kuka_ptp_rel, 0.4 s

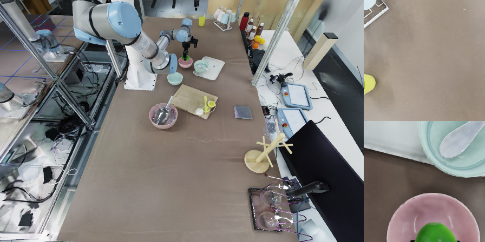R joints 20 -13 55 -89 104 84, 380 214 92, 0 0 -100, -16 -99 0, 51. L joints -92 -84 -104 -90 -134 7, 469 805 271, 11 4 -99, -20 -98 -6, 88. Camera 408 -1129 1009, -2 57 -82, 100 5 1

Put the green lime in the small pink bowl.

R: PTP_REL {A1 -0.29, A2 0.15, A3 -2.54, A4 2.44, A5 -0.20, A6 0.22}
R: GRIP(11.0)
